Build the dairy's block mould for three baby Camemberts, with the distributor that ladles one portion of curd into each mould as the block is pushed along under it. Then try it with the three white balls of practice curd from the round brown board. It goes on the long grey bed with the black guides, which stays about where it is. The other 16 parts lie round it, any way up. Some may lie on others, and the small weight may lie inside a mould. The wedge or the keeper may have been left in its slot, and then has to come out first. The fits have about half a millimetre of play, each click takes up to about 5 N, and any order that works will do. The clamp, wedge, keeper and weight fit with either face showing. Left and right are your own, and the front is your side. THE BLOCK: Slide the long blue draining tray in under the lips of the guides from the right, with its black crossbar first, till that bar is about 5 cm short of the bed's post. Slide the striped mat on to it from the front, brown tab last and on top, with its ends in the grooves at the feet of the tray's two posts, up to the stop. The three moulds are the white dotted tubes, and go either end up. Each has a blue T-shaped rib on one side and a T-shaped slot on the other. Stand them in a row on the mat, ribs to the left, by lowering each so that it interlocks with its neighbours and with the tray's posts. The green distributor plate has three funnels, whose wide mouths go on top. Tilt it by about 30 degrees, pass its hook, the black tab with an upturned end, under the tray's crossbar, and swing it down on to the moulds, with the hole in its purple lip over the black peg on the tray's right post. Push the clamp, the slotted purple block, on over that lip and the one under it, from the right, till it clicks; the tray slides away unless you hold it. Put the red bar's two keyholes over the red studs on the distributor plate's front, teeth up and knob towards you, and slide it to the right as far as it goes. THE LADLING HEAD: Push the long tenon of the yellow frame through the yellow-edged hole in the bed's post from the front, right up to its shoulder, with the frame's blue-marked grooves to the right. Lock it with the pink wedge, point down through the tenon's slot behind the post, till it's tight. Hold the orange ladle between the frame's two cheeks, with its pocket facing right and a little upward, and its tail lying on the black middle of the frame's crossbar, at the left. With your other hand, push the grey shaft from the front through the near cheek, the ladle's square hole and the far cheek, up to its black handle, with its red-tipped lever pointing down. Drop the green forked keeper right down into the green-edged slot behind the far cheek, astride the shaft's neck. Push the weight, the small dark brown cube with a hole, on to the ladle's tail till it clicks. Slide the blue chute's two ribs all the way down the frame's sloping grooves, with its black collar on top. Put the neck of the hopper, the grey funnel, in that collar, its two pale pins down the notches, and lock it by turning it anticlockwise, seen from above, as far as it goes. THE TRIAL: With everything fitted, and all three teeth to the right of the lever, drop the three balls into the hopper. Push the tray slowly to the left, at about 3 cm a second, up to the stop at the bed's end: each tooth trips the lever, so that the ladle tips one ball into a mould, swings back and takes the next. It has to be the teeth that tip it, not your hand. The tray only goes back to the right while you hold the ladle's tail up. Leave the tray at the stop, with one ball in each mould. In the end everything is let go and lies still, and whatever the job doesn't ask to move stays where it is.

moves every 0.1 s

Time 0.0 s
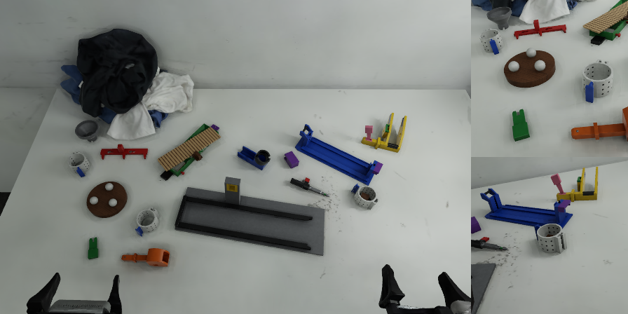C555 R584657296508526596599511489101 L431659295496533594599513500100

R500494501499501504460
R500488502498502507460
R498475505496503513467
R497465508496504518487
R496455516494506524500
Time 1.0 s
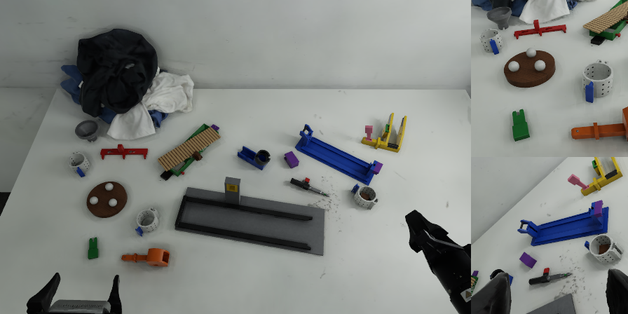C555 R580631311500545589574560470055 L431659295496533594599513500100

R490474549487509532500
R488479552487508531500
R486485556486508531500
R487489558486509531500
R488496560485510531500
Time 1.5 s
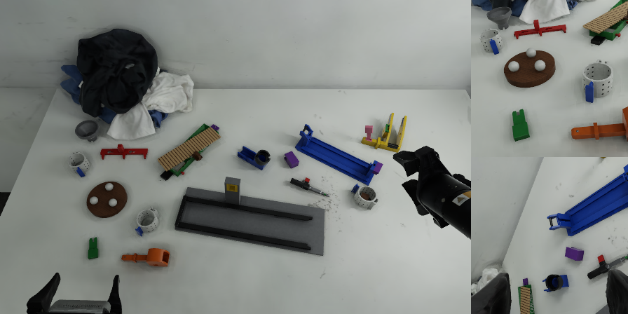C555 R575624334487559580539577449054 L431659295496533594599513500100

R487503562484510531500
R487508562485510531500
R486512563484510530500
R486519562484510530500
R486523561483510530500
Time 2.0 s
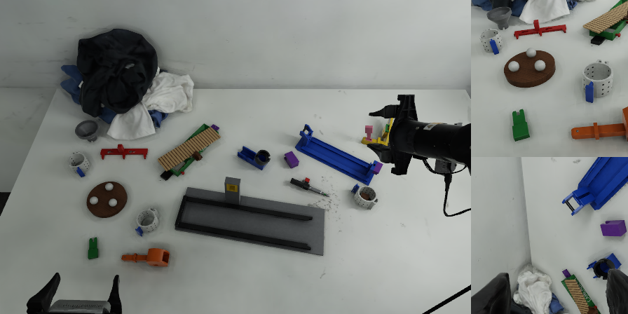C555 R569630361471567568498571429054 L431659295496533594599513500100

R486530558482510529500
R485535555481509529500
R485542551481509528500
R485546548480509528500
R485552542479509528500
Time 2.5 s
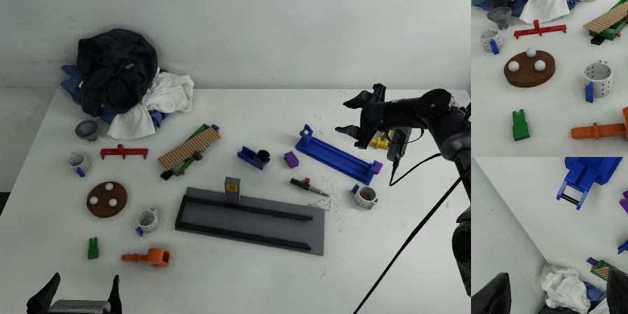C555 R564646381455569556467546417054 L431659295496533594599513500100

R485556537478509528500
R487556529479509525500
R488554522480508523500
R488542514485505517500
R488530510489503513500
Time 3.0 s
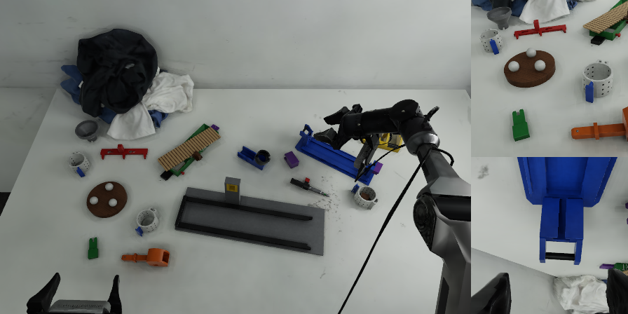C555 R558672394440567544447508416054 L431659295496533594599513500100

R490517508494502508500
R491508507498501505500
R492501504
R494498502
R496496501
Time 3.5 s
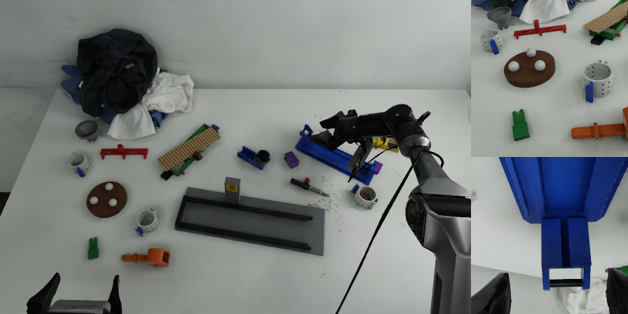C555 R557678396437565543444500417054 L431659295496533594599513500100

R496495501
R497495501
R497496501
R497497500
R497499499
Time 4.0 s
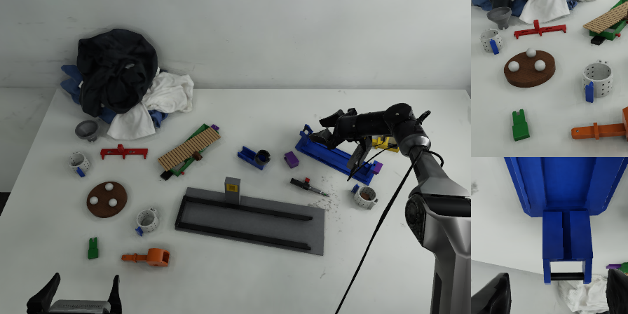C555 R556677397437565543444501417054 L431659295496533594599513500100

R498500499
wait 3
R498500499
R495501499499499501500
R493501499
R493502499499498501500
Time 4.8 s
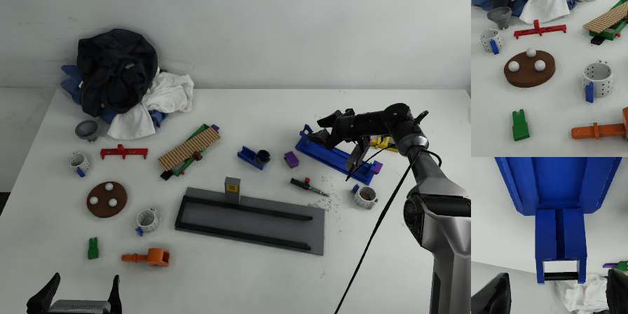C555 R554677396436564542445500417054 L431659295496533594599514500100

R493504501
R493506504500500500500
R493508506
R492508507
R492508508
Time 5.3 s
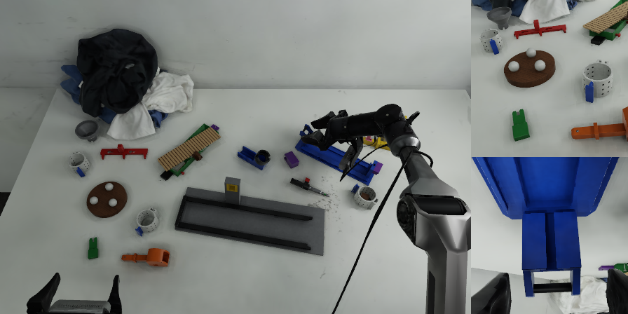C555 R551679397435564540446498416054 L431659295496533594599514500100

R493508508
R495507507
R497507506
R499505505
R501503504
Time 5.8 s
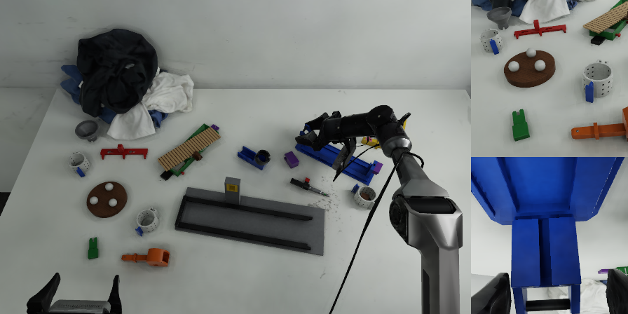C555 R548682399434564540447497416054 L431659295496533594599514500100

R502502503
R503501503
R503501503501501499468
R503501503501501499468
R503501503501501498481
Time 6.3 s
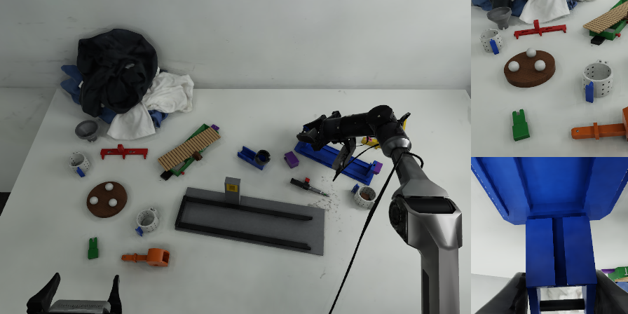C555 R548682399434564540447497416034 L431659295496533594599514500100

R503501503501501499489
R502501503501501499489
R502501502501501499489
R501501502
hold
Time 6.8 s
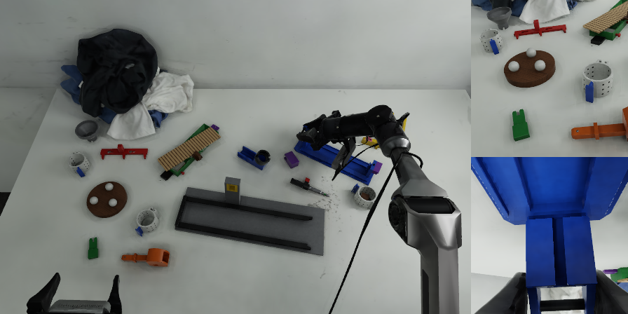C555 R548682399435564541446498416034 L431659295496533594599514500100

hold
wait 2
R501492499
R501482498
R501472494499499500490
R501462490498498501490
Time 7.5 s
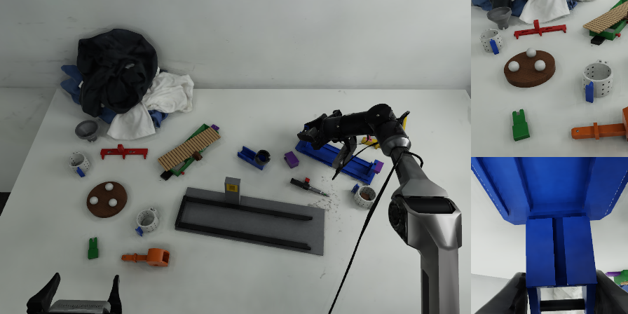C555 R548681399436566541445499417034 L431659295496533594599514500100

R500463473495497501490
R501470456492495501490
R504478439492493500490
R507485430493490499490
R508486424498487499490
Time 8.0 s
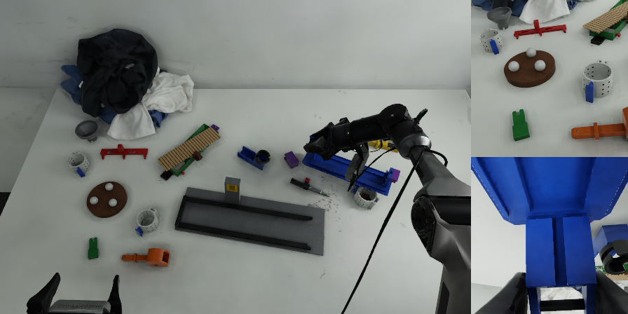C555 R549673380436571529451491413034 L431659295496533594599514500100

R507485423502486500490
R505487422504485501490
R503490423505485502490
R501494424506486502490
R499497424506487503490
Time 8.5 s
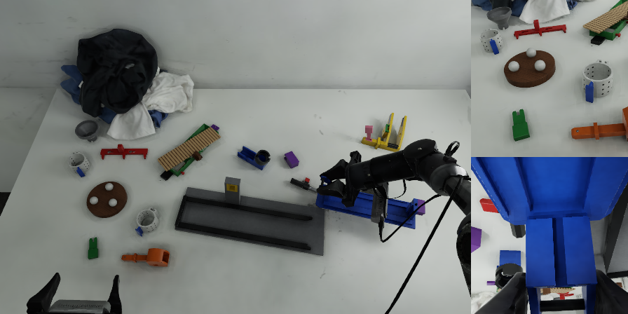C555 R552672347432571518470495405034 L431659295496533594599514500100

R498501435505489503490
R498505447505490503490
R499509465504493503490
R499512477503495503490
R499511489502497503490
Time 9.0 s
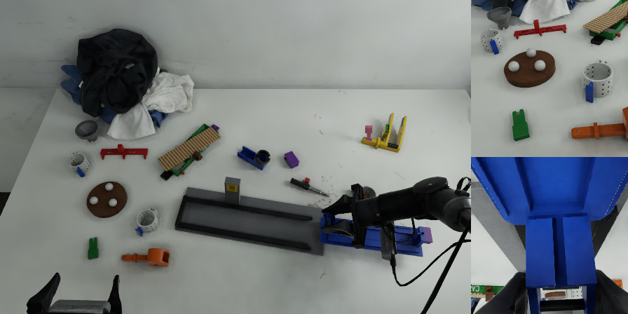C555 R551677329429570512482498402034 L431659295496533594599514500100

R499509495502499503490
R499504499501500503490
R499501499500501503490
R499498499499501503490
R499497499499501503490
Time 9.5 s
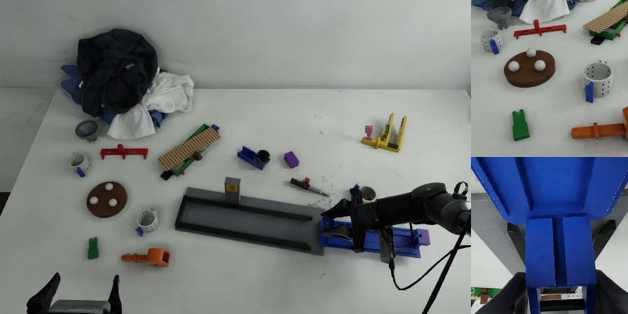C555 R551679328429569512484500401034 L431659295496533594599514500100

R499497499499501503490
R499497499499501503490
R499498499499501503490
R498498498
R498498498
R498498498
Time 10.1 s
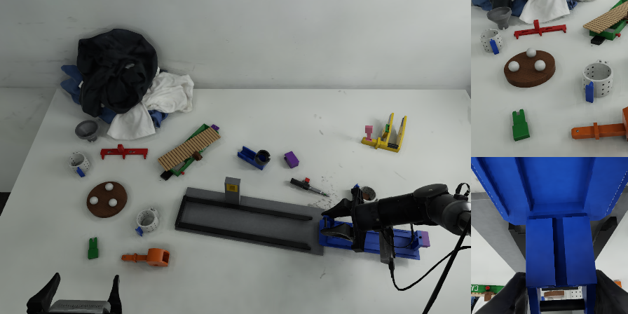C555 R551678328428568513482499402034 L431659295496533594599514500100

R499499499
hold
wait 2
R499501499
R499502498500500502490
R498503498
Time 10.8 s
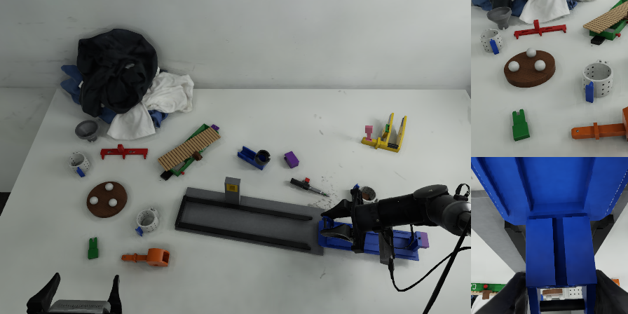C555 R551679328427567512482499402034 L431659295496533594599514500100

R498504498500500503490
R497504498
R497504498500500503490
R496503499
R494502500
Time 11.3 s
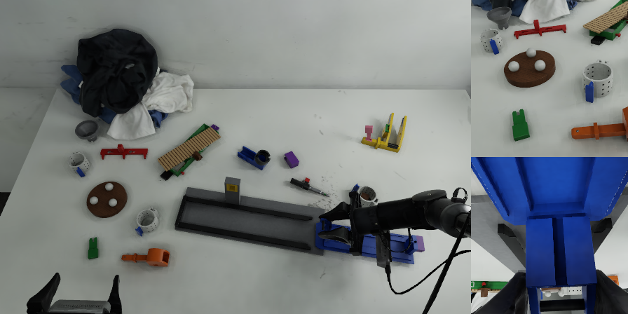C555 R550680327424564513482498402034 L431659295496533594599514500100

R493501501
R492501501
R491501501
R491501502
R491502502
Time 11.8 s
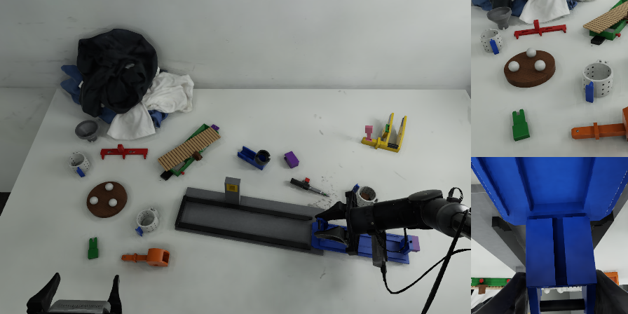C555 R547680327423563512483498402034 L431659295496533594599514500100

R492502503
R492502503
R492502504
R492502504
R491502504
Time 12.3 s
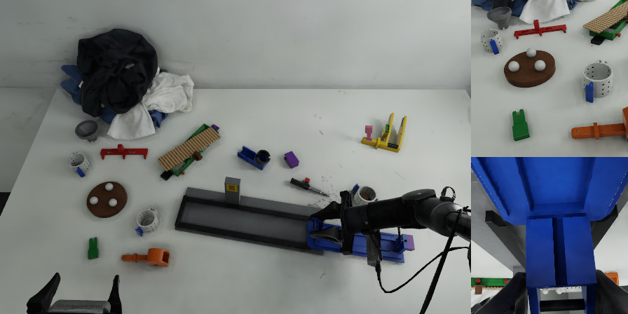C555 R545680328424563512483498401034 L431659295496533594599514500100

R490501504
R490501504
R489500503
R489500503
R491500502
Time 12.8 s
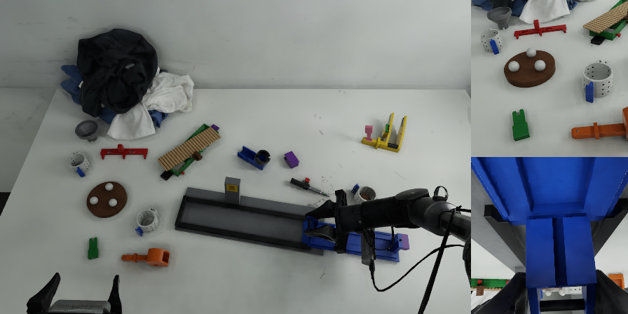C555 R542680329424564513482499402034 L431659295496533594599514500100

R493499501
R494499501
R494499501
R494499500
R494499501
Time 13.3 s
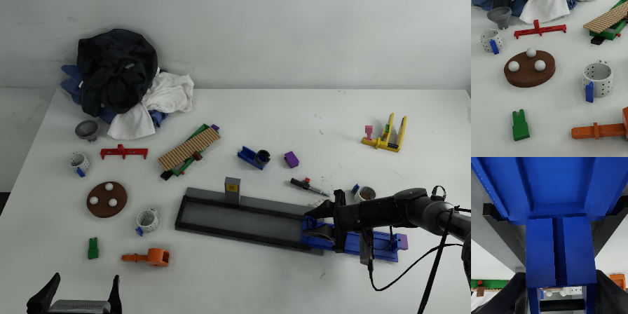C555 R541681329425564513481498402034 L431659295496533594599514500100

R496499500
R497499500
hold
hold
hold
